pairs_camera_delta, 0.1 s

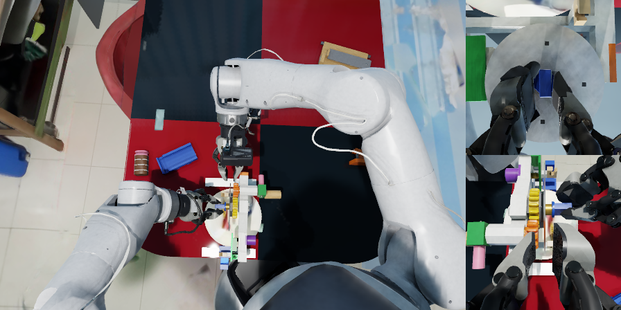R -6 60 781, -3 96 29, -100 -3 -1, 15. L -46 145 839, 71 15 69, 0 -98 21, 11. Camera 994, 0 -22 -97

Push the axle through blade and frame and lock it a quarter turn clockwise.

R: position x=+0 y=+0 z=+0 rotation rx=+0.1 ry=+0.1 rz=-0.1 grip=-1 | L: position x=+5 y=+0 z=+0 rotation rx=-0.1 ry=+0.0 rz=+0.0 grip=-11
